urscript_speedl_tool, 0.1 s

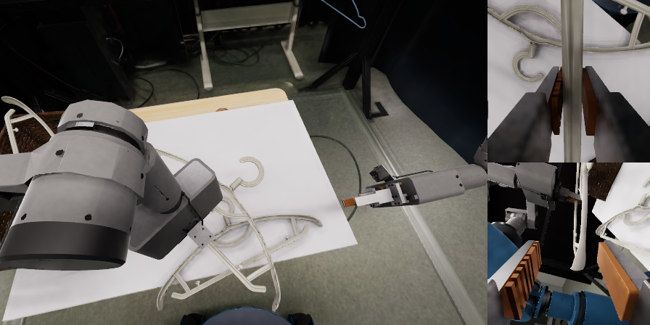R 205 413 162, -98 0 -21, -6 95 30, 36. L -96 430 118, 3 100 3, -68 4 -73, 10. Base. Camera 586, -1 86 52, 100 1 0

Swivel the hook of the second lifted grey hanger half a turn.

speedl(in_tool([-0.001, -0.001, 0.215, 0.00, 0.00, 0.00]), a=5) # right
rq_move(121) # right
speedl(in_tool([0.024, 0.060, -0.036, -0.05, -0.20, 1.39]), a=5) # left
rq_move(255) # left
set_base([0.000, 0.000, 0.00])
